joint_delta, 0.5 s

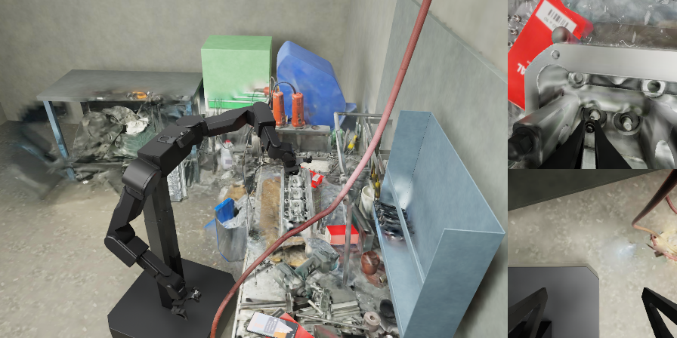R joints 23 8 -3 -79 -7 4 30, 313 -271 -328, 44 0 -90, 0 -100 0, 99. L joints 93 -44 -103 98 99 77 -63, 606 315 120, 20 25 -95, 39 -91 -16, 10. Torso joints 12. Base. Camera 985 -1187 1214, -30 77 -56, 93 37 0

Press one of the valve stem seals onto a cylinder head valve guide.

L491500506499499500507495
